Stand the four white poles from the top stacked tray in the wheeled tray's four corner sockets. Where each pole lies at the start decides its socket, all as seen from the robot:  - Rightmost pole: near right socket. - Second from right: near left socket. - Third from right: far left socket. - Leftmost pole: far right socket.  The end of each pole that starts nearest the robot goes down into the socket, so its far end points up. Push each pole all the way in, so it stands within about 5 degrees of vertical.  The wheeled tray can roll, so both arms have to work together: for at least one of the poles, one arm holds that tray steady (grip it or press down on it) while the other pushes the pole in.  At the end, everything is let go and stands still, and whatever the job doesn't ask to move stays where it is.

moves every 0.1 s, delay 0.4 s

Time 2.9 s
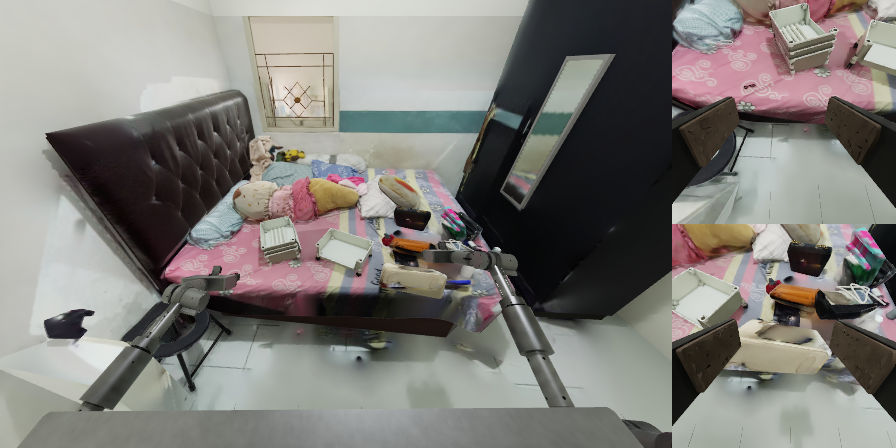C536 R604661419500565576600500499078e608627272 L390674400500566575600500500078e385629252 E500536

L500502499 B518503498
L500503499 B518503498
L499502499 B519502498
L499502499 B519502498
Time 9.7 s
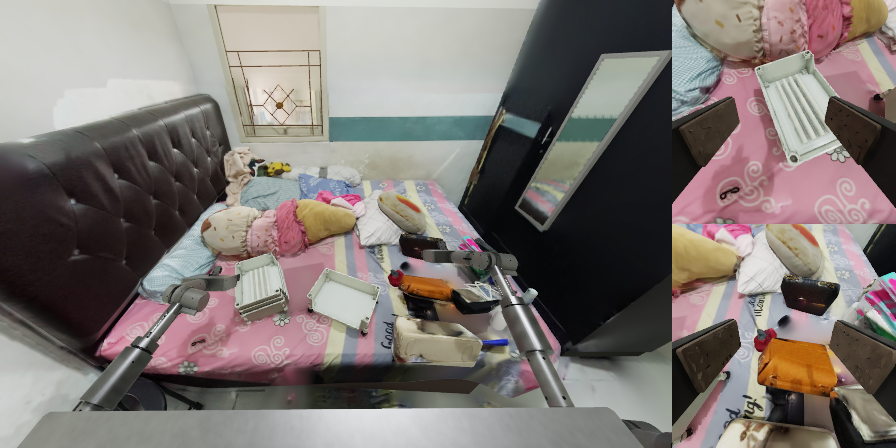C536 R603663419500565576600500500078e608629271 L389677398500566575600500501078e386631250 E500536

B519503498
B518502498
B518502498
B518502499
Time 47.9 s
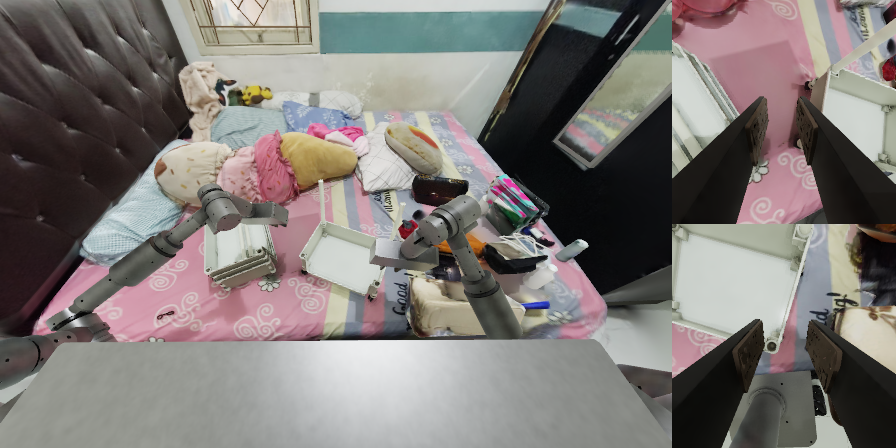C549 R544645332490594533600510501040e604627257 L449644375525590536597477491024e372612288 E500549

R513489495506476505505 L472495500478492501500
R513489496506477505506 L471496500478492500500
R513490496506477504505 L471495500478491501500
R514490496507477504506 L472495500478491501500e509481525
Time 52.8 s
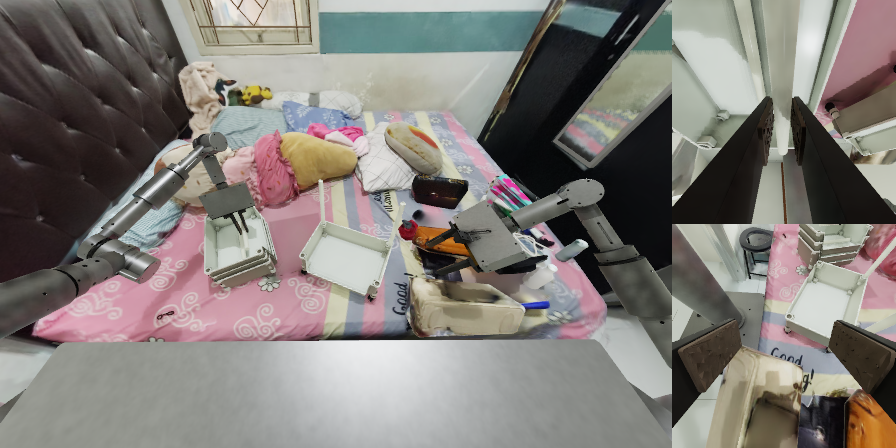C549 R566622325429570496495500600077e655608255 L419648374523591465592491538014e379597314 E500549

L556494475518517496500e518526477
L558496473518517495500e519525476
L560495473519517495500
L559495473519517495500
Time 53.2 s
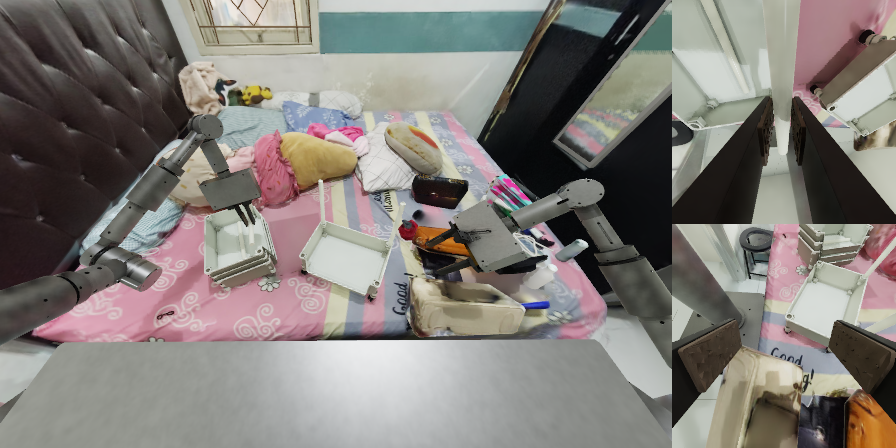C549 R566622325429570496495500600077e655608255 L436637367522595480597482519014e382601309 E500549

L558495473518517495500
L558496473518517496500
L559495473519517496500
L558495474519517495500
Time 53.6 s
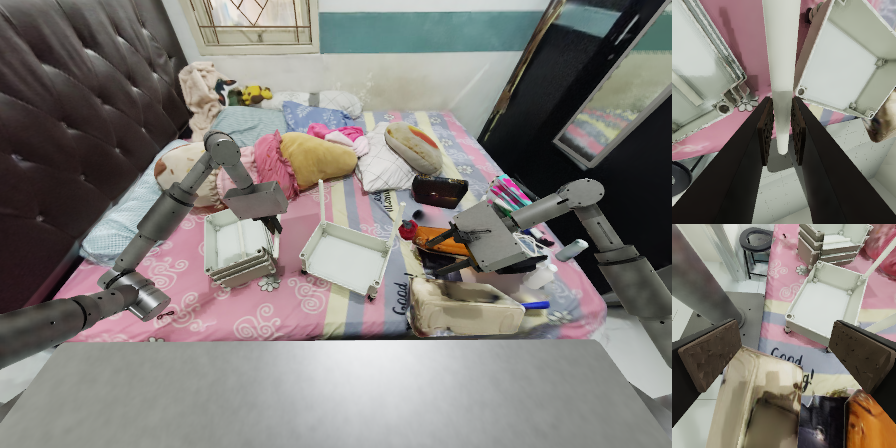C549 R566622325429570496495500600077e655608255 L461634356526596501596474487014e388610301 E500549

L558496473518518495500
L558495472518517496500e515507489
L558494473519517496500e516506491
L559495473519517495500
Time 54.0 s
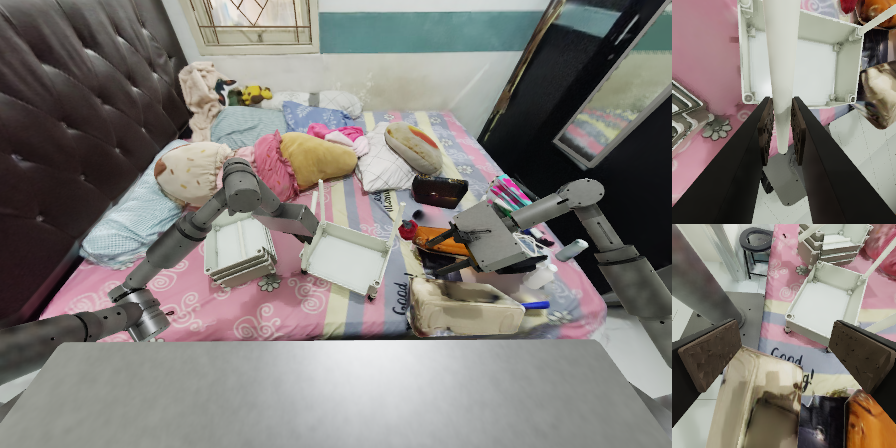C549 R566622325429570496495500600077e655608255 L487632345536591521586476455014e394614295 E500549

L559495473518517495500
L554497479516515496500
L551501483514513497500
L541510497509508498500
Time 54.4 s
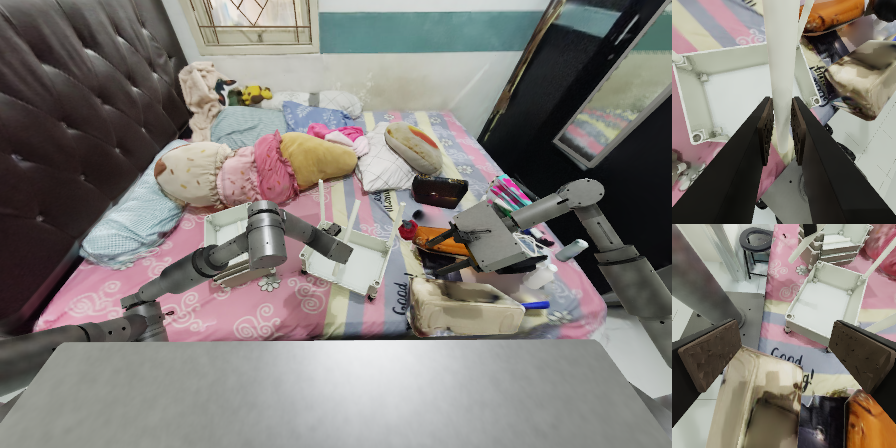C549 R566622325429570496495500600077e655608255 L512629334549580535570488429014e400615292 E500549

L533518508504504499500
L529522514e519500498
L527524517e520500497
L516514509
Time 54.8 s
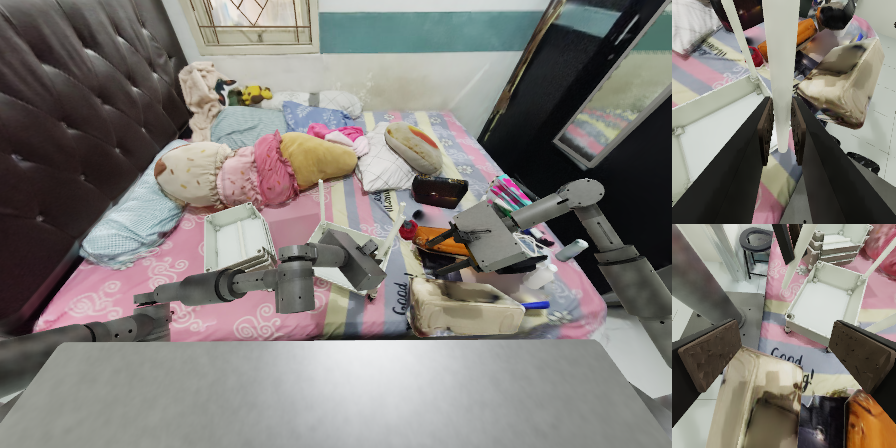C549 R566622325429570496495500600077e655608255 L535630327560570539554500416014e406615293 E500549

L504503502
hold
hold
hold
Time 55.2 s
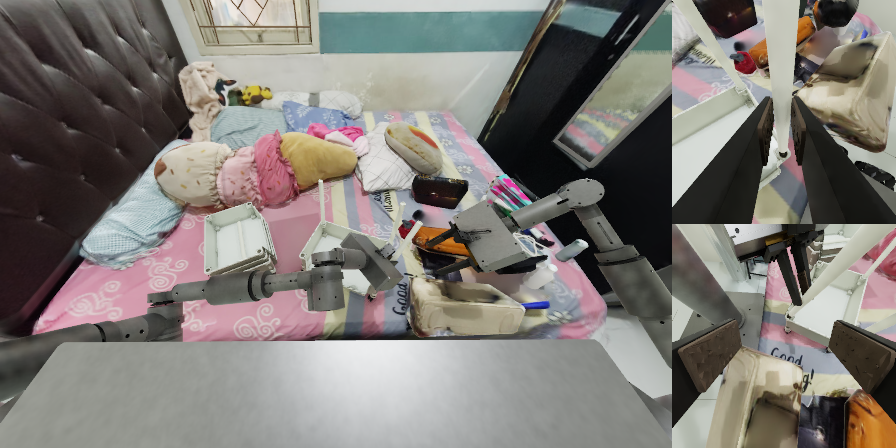C549 R566622325429570496495500600077e655608255 L544639333560570539554501416014e412614293 E500549

L497504499
L494506497
L493508495
L492509495
L492510495
L492510495
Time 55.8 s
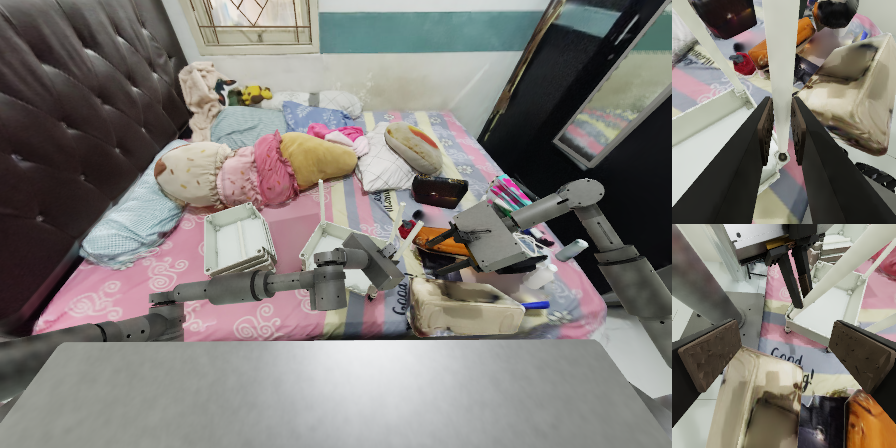C549 R566622325429570496495500600077e655608255 L544639333561569539554501416014e411614292 E500549

L496508498
L501506501
L503504502
L503505502
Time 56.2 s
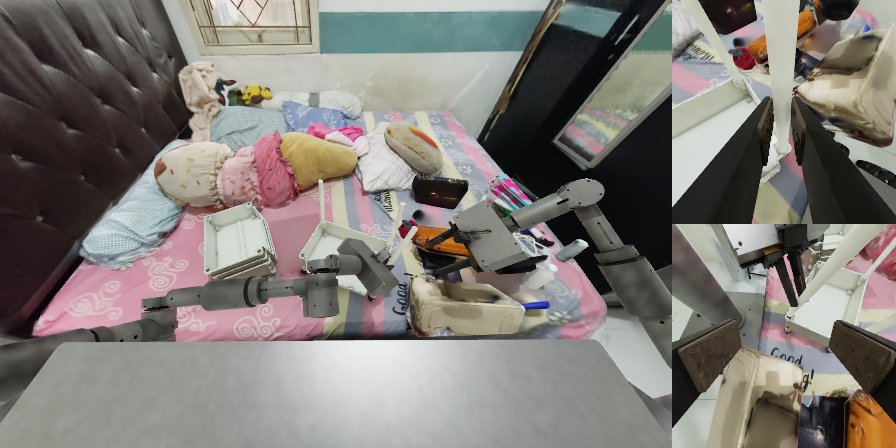C549 R566622325429570496495500600077e655608255 L540643331561569539554501416014e408616290 E500549

L501505501501500498500
L500504500502500497500
L495503497504499493500
L491502495507500488500
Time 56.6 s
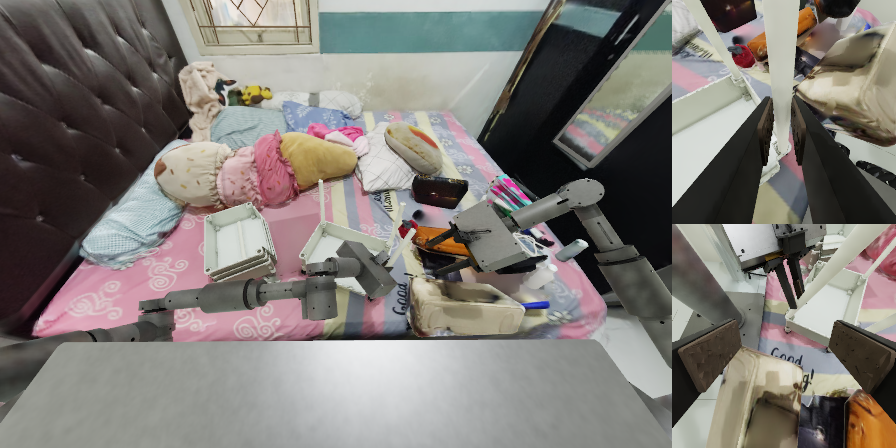C549 R566622325429570496495500600077e655608255 L541645331561569539554500416014e406617289 E500549

L488503494508500487500
L489503494508500488500
L488504493508500488500
L488503494508500488500
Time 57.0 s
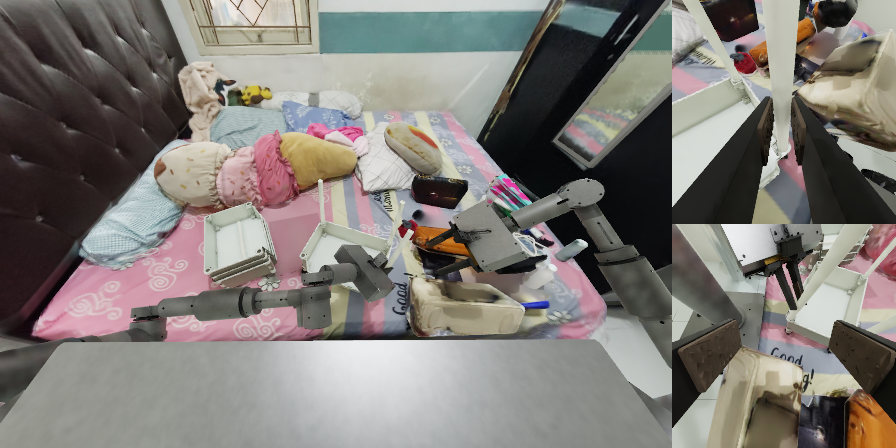C549 R566622325429570496495500600077e655608255 L540645331568558544554501416014e400619283 E500549

L492505496504499494500
L497504498e499503486
hold
hold
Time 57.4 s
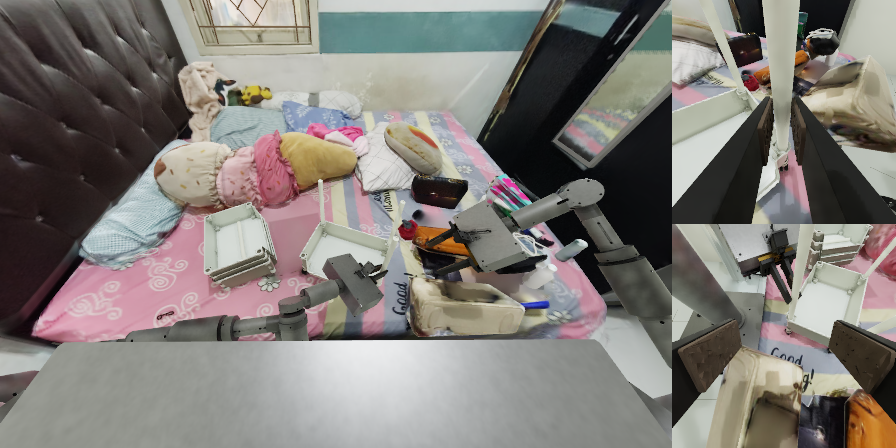C549 R566622325429570496495500600077e655608255 L536645328578538550553501415014e390623269 E500549

hold
hold
hold
hold
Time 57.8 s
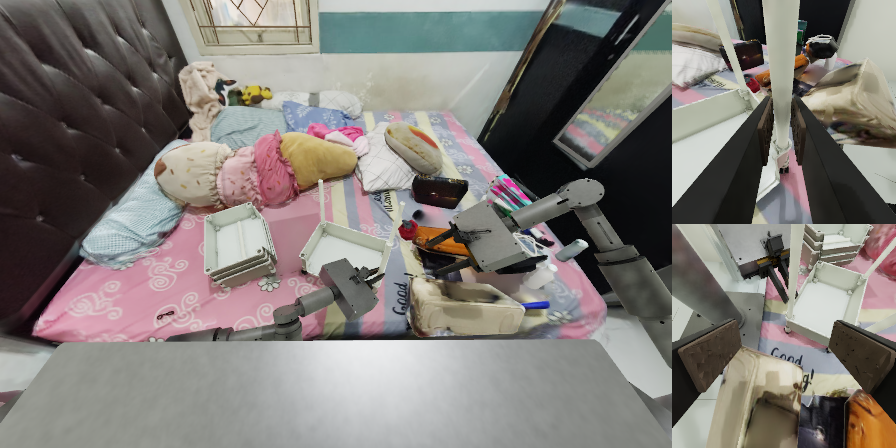C549 R566622325429570496495500600077e655608255 L535646327578538550554501416014e388624263 E500549

hold
L498502499
L497504498
L498507499
L499509500
L500510500
L500510500
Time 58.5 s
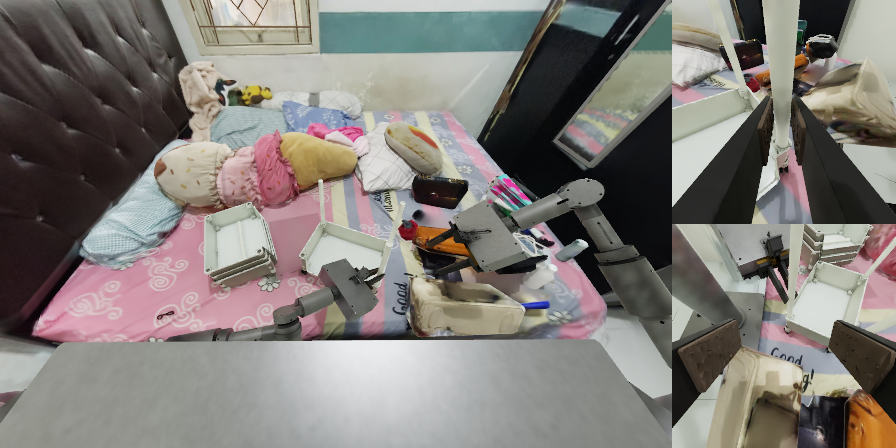C549 R566622325429570496495500600077e655608255 L535646327578537550554501416014e388624262 E500549

L500506500
hold
hold
hold
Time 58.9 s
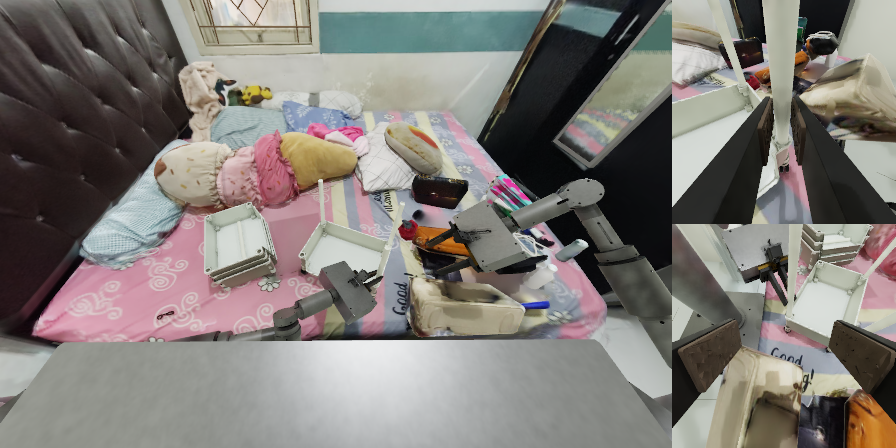C549 R566622325429570496495500600077e655608255 L534650327578537550554502416014e388625260 E500549

L500501500500500500507
L500500500
L498499499500500500514
L496498498500500500510
L482495489
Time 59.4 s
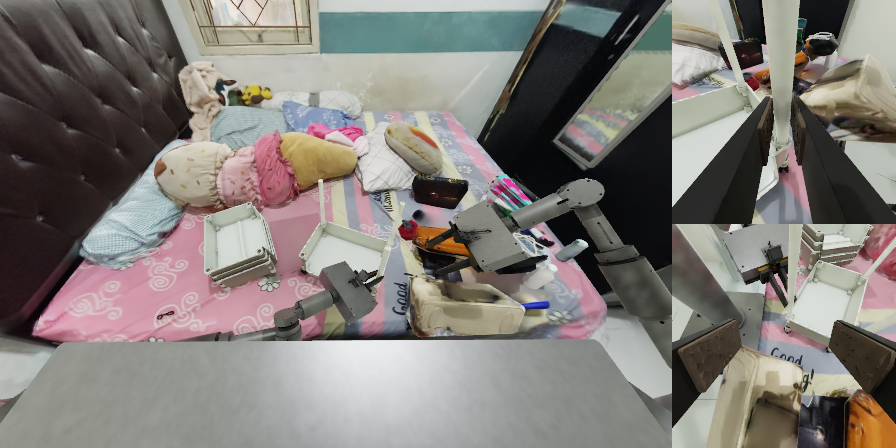C549 R566622325429570496495500600077e655608255 L535650327578537551554501416014e388625259 E500549

L469491480
L463493482497499501500
L461493488495497501500
L457497503489493503500
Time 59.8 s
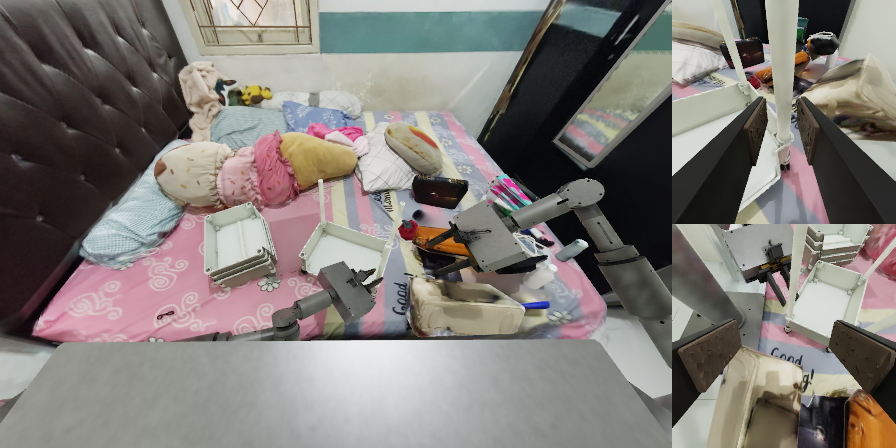C549 R566622325429570496495500600077e655608255 L531648325578537551554501416025e384624258 E500549

L453498516483490505500
L452499522481489506500
L454499523480488506500
L452498525480488506500e492495518
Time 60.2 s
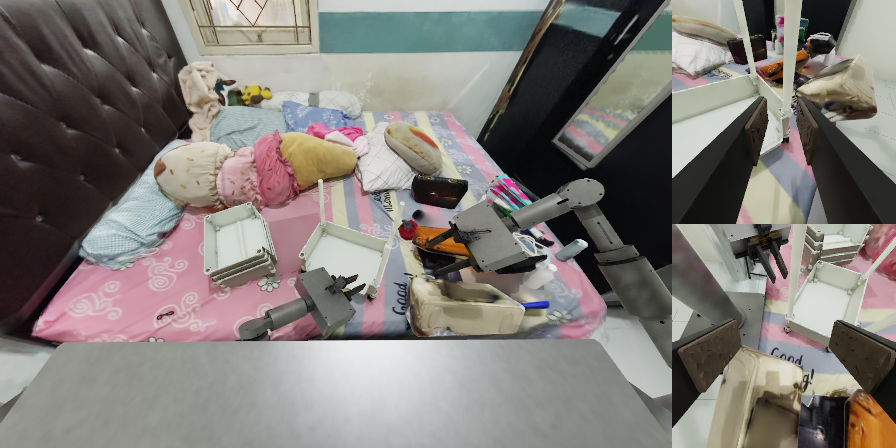C549 R566622325429570496494500600077e655608255 L514646320574544551559493419025e372621255 E500549

L453497525480488505500e494495518
L453497525480487505500
L453497524480488506500
L453497525480488506500
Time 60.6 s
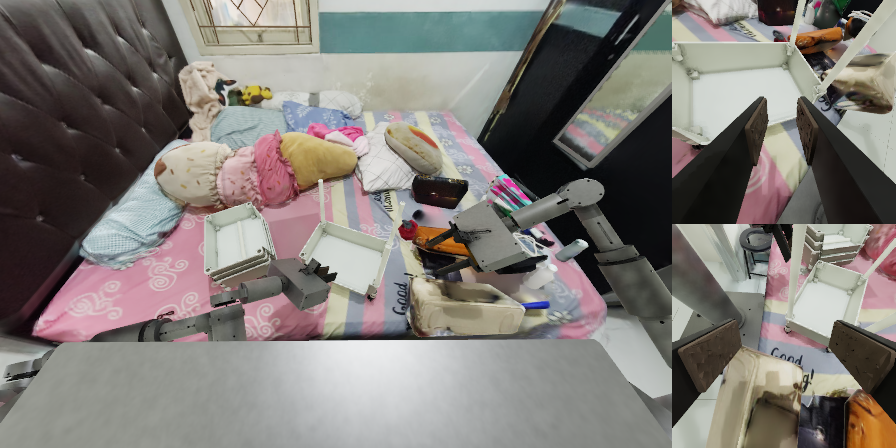C549 R566622325429570496494500600077e655608255 L493646330560565546573477436025e364617264 E500549

L454496525480488506500
L454496524480488506500
L454495524480488505500e505493526
L453496525481488505500e506492526
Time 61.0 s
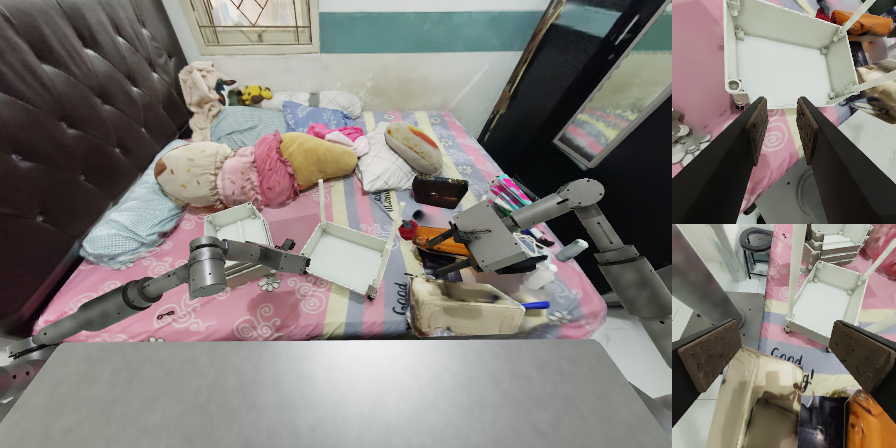C549 R566622325429570496494500600077e655608255 L473645340547582533586468459025e363614274 E500549

L453496525480487506500
L455494526481487506500
L456494525481488505500
L455496524480488505500
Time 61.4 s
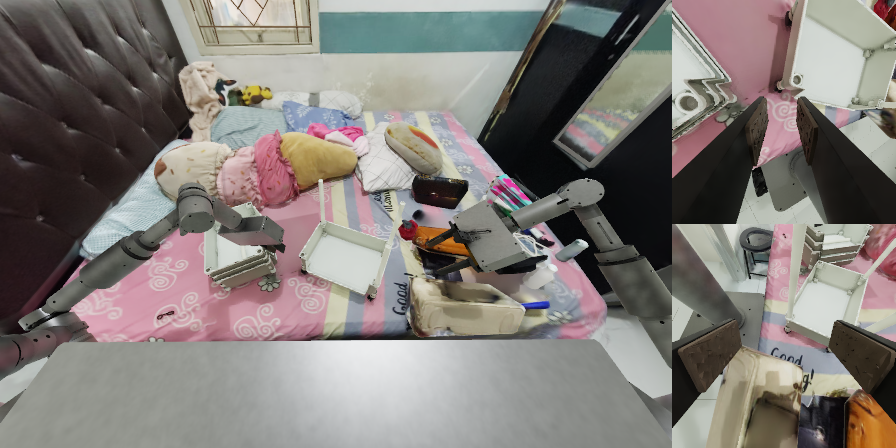C549 R566622325429570496494500600077e655608255 L452644350535593513593467487025e363609286 E500549

L455495524480488505500
L455497524480488505500
L456497524481488505500
L467508518486491504500
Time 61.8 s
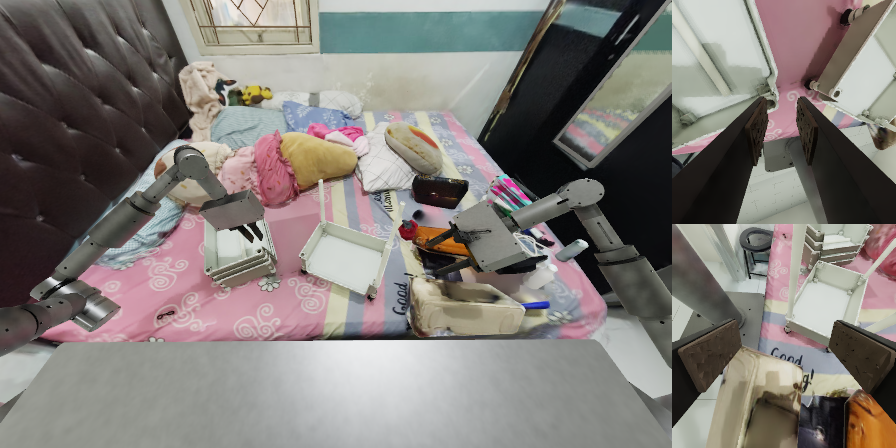C549 R566622325429570496494500600077e655608255 L432643359525596489596476514025e364602299 E500549

L478517514490494503500
L489530506495497502500
L497540502
L500525500
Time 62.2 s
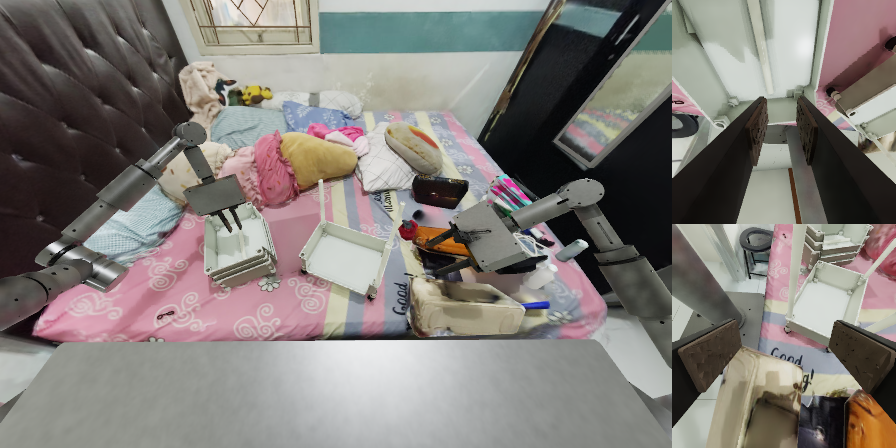C549 R566622325429570496495500600077e655608255 L413643369523592468593489535024e366594310 E500549

L500506499e505505498
Le504504499
hold
hold
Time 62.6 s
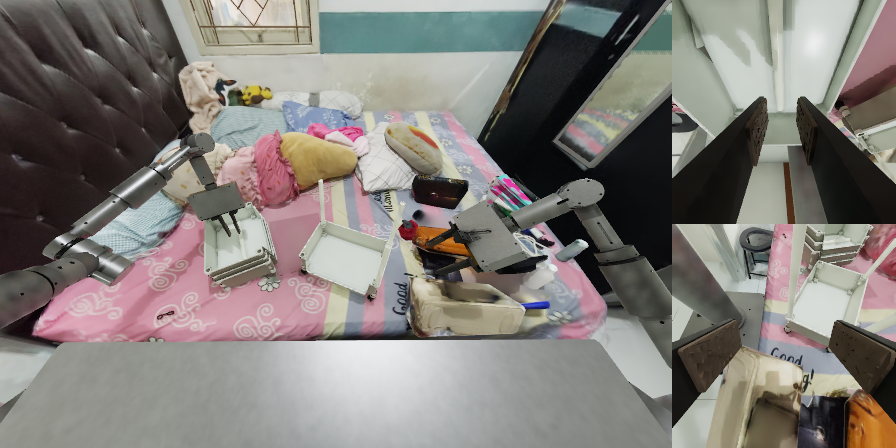C549 R566622325429570496494500600077e655608255 L411656370522591463592493538024e368593312 E500549

hold
L501512501
L501524501
L502533500
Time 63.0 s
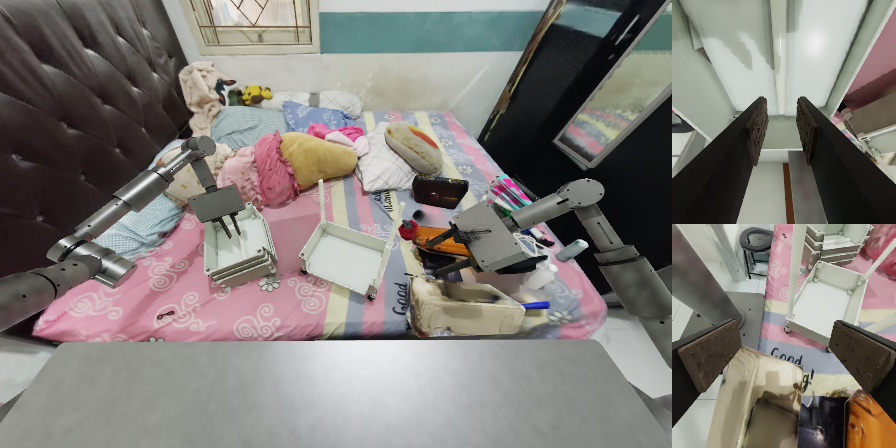C549 R566622325429570496494500600077e655608255 L411656371522591464592493538024e370594311 E500549

L502538500
L501530500
L501519499
L500513500
L500511500
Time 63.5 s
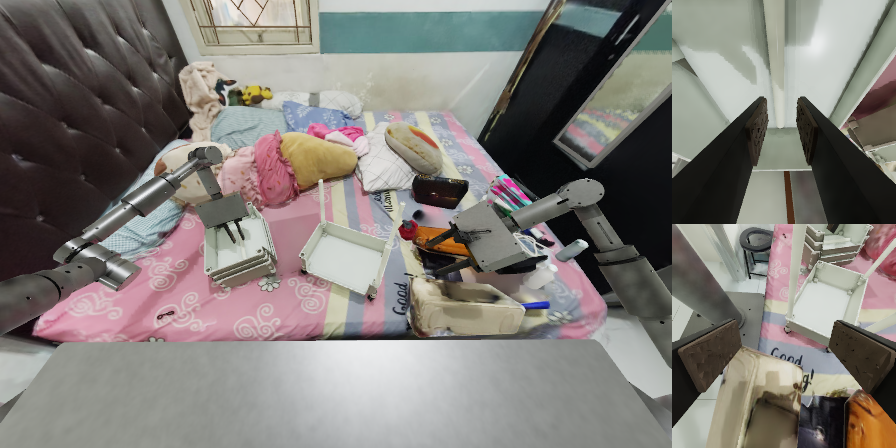C549 R566622325429570496494500600077e655608255 L411668371522591464592493538024e371595311 E500549

L500506500
L500502500
hold
hold
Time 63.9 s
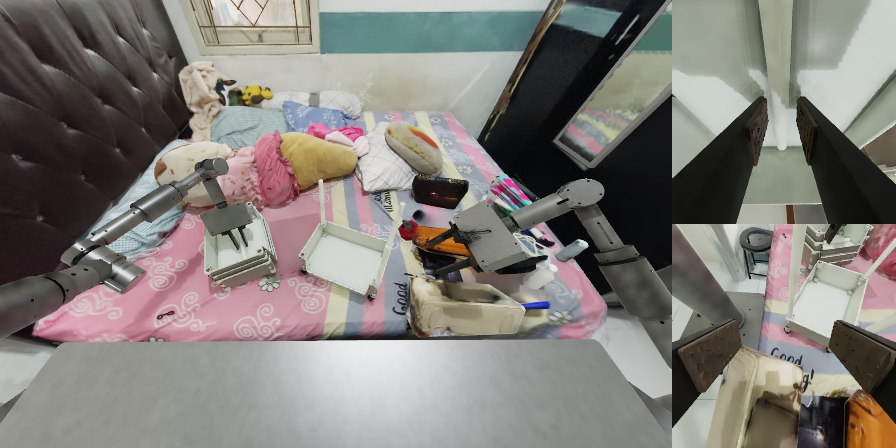C549 R566622325429570496494500600077e655608255 L411675371522590463592493538024e373597311 E500549

L500501500500499500494
L501501500500499500494
L500500500500500500489
L500500500500500500489
L500501500500500500492
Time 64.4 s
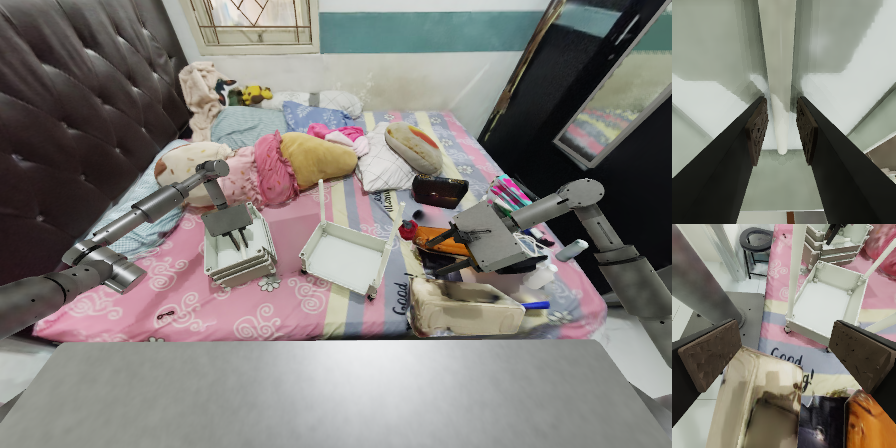C549 R566622325429570496494500600077e655608255 L411675371522590464592493538020e374597311 E500549

L500501500500500500495
L500500500500500500495
L500500500500500500504
hold
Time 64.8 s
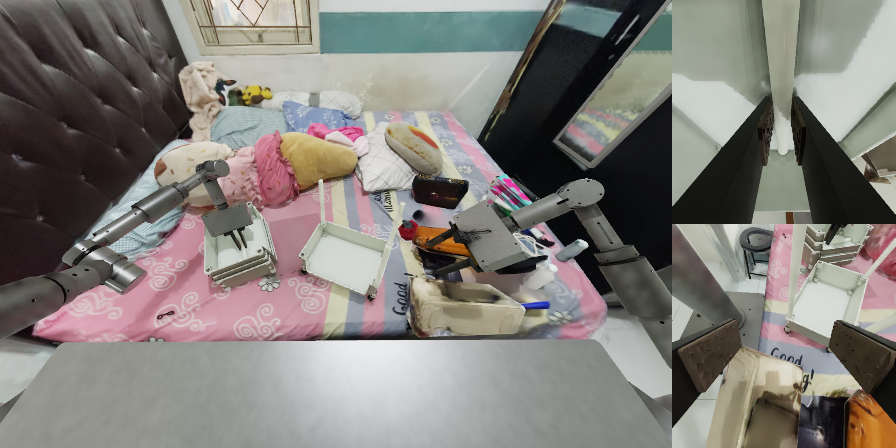C549 R566622325429570496494500600077e655608255 L411675371522590464592493539014e374597311 E500549

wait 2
L500482500
L499463500
L499450501
L500442501
L504446499503502500500
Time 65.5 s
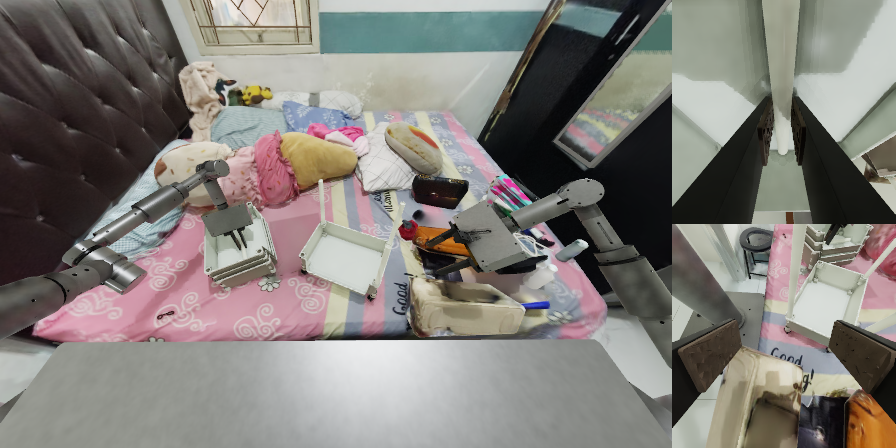C549 R566622325429570496494500600077e655608255 L412673370522590463592493538014e373596311 E500549

L507452498505503500500
L515465495510506499500
L524475493515510499500
L528485490518511500500e500518483
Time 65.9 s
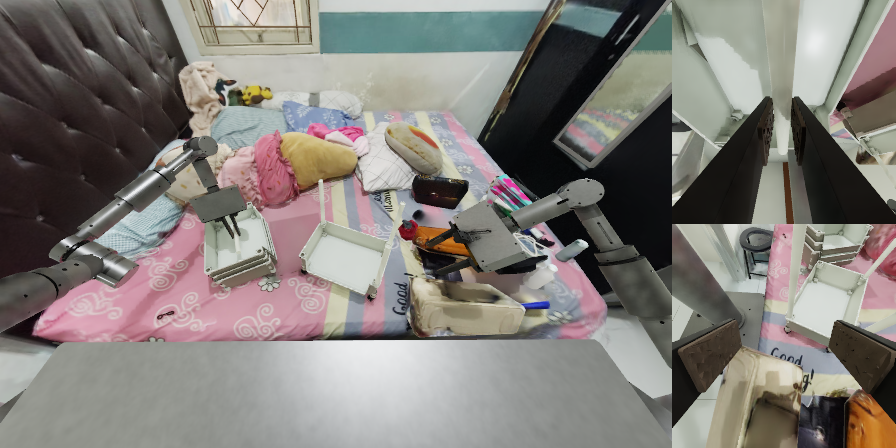C549 R566622325429570496494500600077e655608255 L412649371521591465592493537014e369594311 E500549

L532493488520512499500e501522479
L535495486521514499500
L535495486521514499500
L535495487521513499500
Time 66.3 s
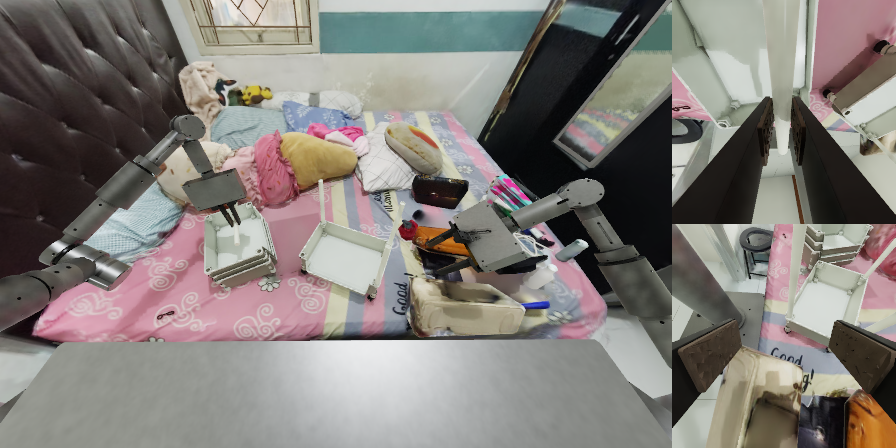C549 R566622325429570496494500600077e655608255 L421636368519597482596486523014e366596308 E500549

L535494487521513500500
L535494487521514500500
L534495488521514499500
L535495487521513499500
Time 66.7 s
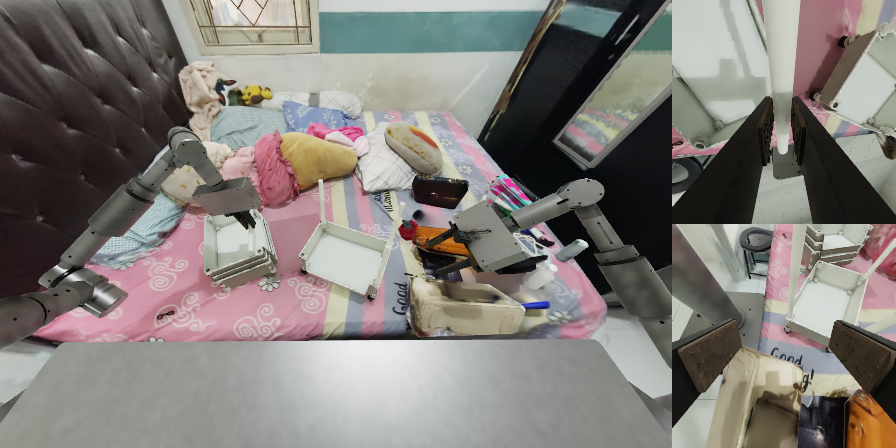C549 R566622325429570496494500600077e655608255 L436634363519598510598481498014e366603299 E500549

L534494486521513500500
L534494487521513499500
L534495488521513499500e496509479
L531500493517511500500e500508483
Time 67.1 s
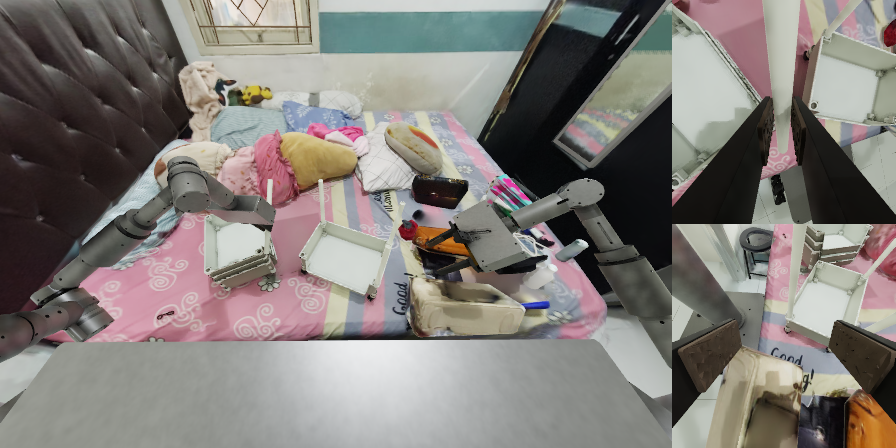C549 R566622325429570496494500600077e655608255 L452631358525590537595485472014e364607291 E500549

L529504499514509500500
L525512508509506500500
L521517517505503500500
L519521522
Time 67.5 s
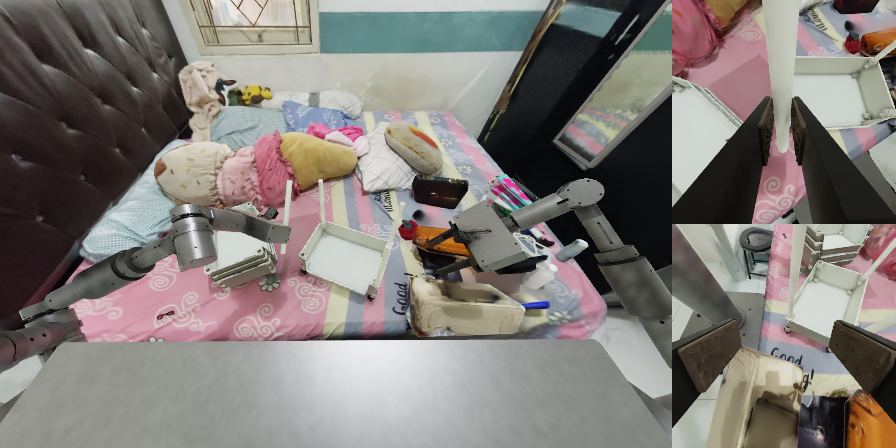C549 R566622325429570496494500600077e655608255 L468628354536574558586497450014e363610285 E500549

L518522524
L510512514
L502503504
hold
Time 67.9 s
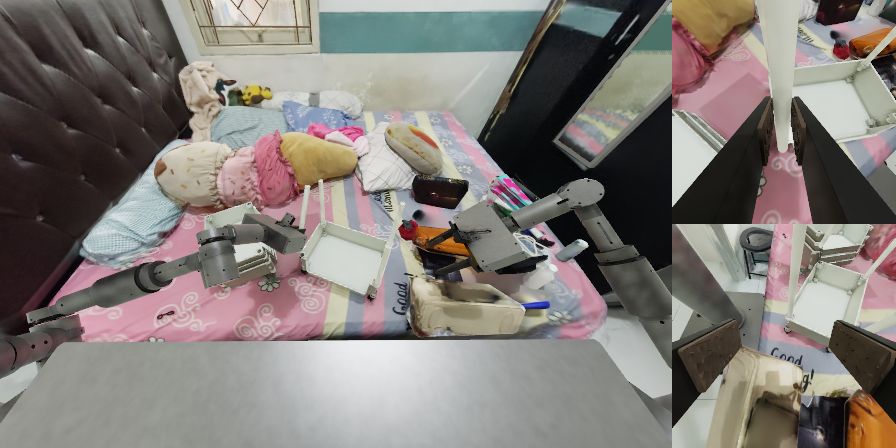C549 R566622325429570496494500600077e655608255 L476635360538570561584501446014e365611285 E500549

hold
L498503498
L497506495
L495508492
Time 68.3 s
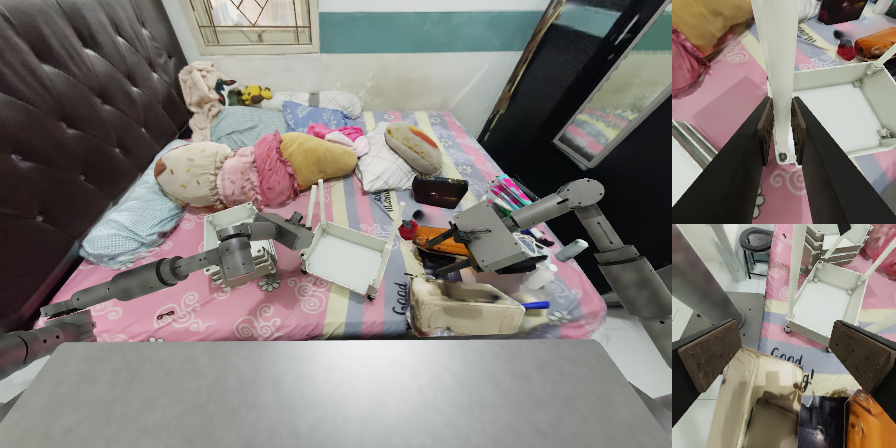C549 R566622325429570496494500600077e655608255 L478638364538570561584501446014e367611286 E500549

L495509491
L494510491
L494509492
L497508496
L500506501
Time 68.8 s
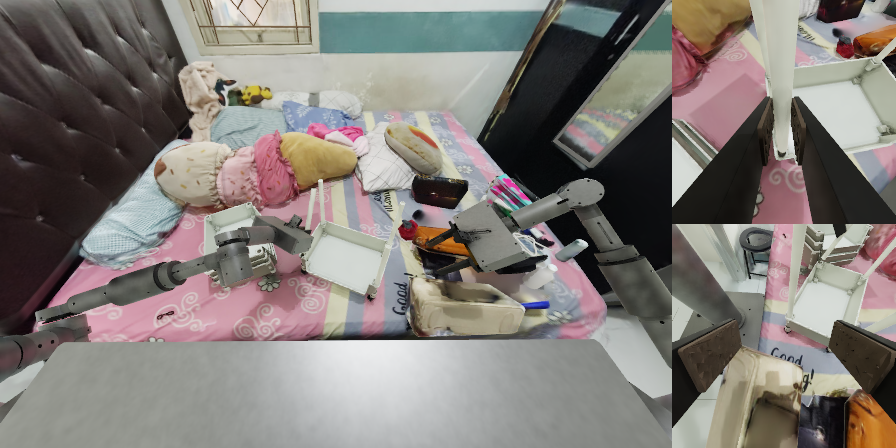C549 R566622325429570496494500600077e655608255 L477641361538569561584501446014e366612284 E500549

L502505503
L502505503
L501504501502500499500
L500504500503500498500
